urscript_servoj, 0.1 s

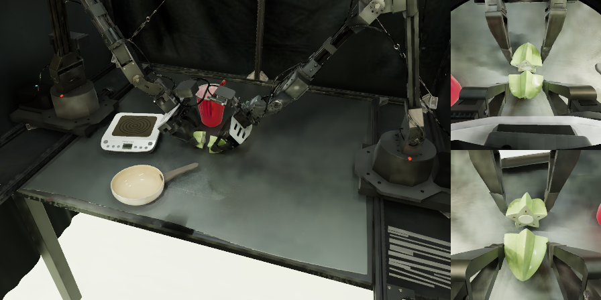R joints 2 18 38 -4 -12 2, -21 3 30, -4 73 -68, 100 5 0, 45. L joints -9 8 49 -33 -14 26, -23 58 38, 4 -71 -70, -100 -5 -1, 44. Camera -789 -276 617, 76 25 -60, 31 -95 0
servoj([0.0314, 0.3101, 0.6647, -0.0646, -0.2111, 0.0434]) # right
rq_move(46) # right
servoj([-0.1536, 0.1379, 0.8628, -0.5833, -0.2397, 0.4621]) # left
rq_move(50) # left

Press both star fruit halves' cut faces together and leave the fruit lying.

servoj([0.0255, 0.2970, 0.6525, -0.0555, -0.2121, 0.0367]) # right
rq_move(80) # right
servoj([-0.1503, 0.1349, 0.8535, -0.6002, -0.2318, 0.4828]) # left
rq_move(85) # left
